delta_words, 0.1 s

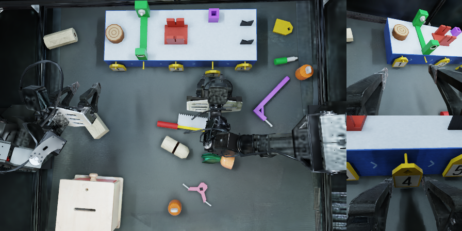R 67 825 181, 1 40 92, 100 0 -1, 41. L -263 700 135, 30 46 83, 92 -37 -12, 61. Camera 868, -6 99 8, 100 6 0

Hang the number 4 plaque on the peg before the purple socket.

R left 2 up 1 away 2 tipnear 1 ccw 1 close 10 L right 0 tipaway 0 open 1
